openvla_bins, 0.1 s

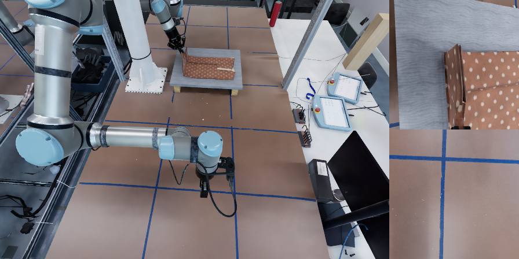R 34 228 829, -5 62 78, -4 78 -62, 87. L -87 -522 1324, 39 57 73, 91 -13 -38, 11. Camera 1002, 0 -57 -82

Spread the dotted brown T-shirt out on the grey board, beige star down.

128 128 128 128 128 128 255 127 129 130 128 128 128 1
